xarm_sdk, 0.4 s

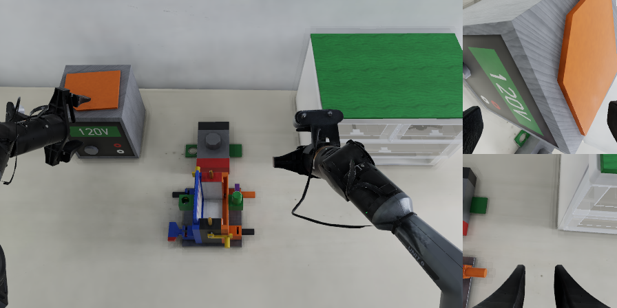R 382 -149 213, 56 4 -83, 6 -100 -1, 22. L 476 343 195, 70 -26 -67, 61 -28 75, 99. Camera 4 4 865, 51 0 -86, 1 -100 0
right.set_servo_cartesian([382.0, -149.0, 213.3, -179.3, -34.0, 3.2])
right.set_gripper_position(184)
left.set_servo_cartesian([476.1, 343.3, 195.5, 131.7, -1.9, 67.6])
left.set_gripper_position(847)

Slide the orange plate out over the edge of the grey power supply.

right.set_servo_cartesian([384.5, -159.5, 222.3, -179.2, -35.3, 4.1])
right.set_gripper_position(187)
left.set_servo_cartesian([489.5, 360.6, 189.7, 131.5, -0.8, 73.0])
left.set_gripper_position(848)
